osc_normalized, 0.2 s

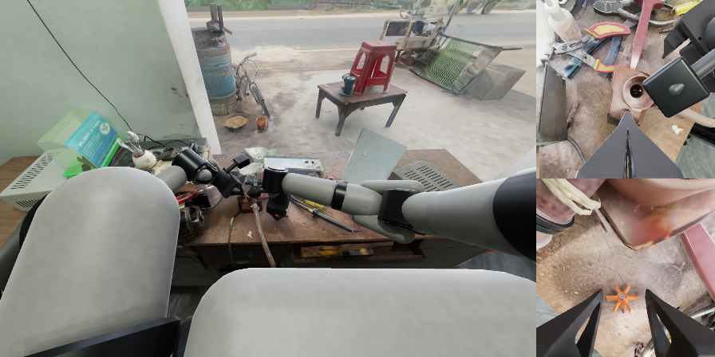R 457 23 16, 0 -1 -100, 96 -29 0, 51. L 495 162 86, 20 -50 -84, -81 -57 14, 0. Base. Camera 64 58 606, 69 1 -72, 1 -100 0

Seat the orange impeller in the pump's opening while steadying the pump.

[0.000, 0.000, 0.000, 0.000, 0.000, 0.000, -0.15, 0.000, -0.002, -0.008, 0.000, 0.000, 0.000, 1.00, 0.000, 0.000, 0.000]
